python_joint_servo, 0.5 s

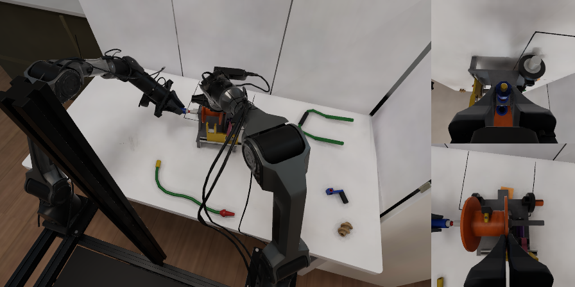R joints 41 110 -87 -23 47 45, 403 -44 175, 49 7 -87, 14 -99 0, 3. L joints -7 120 -81 -54 56 -72, 412 108 107, 9 -70 -71, 99 15 -2, 19. Camera -159 -195 799, 55 16 -82, 29 -96 0
right.servo_j([0.708, 1.924, -1.522, -0.401, 0.812, 0.785])
right.gripper.move(0.003)
left.servo_j([-0.115, 2.090, -1.407, -0.945, 0.980, -1.264])
left.gripper.move(0.019)

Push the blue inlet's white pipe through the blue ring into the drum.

right.servo_j([0.722, 1.929, -1.522, -0.412, 0.804, 0.801])
right.gripper.move(0.000)
left.servo_j([-0.115, 2.094, -1.408, -0.948, 0.968, -1.263])
left.gripper.move(0.000)
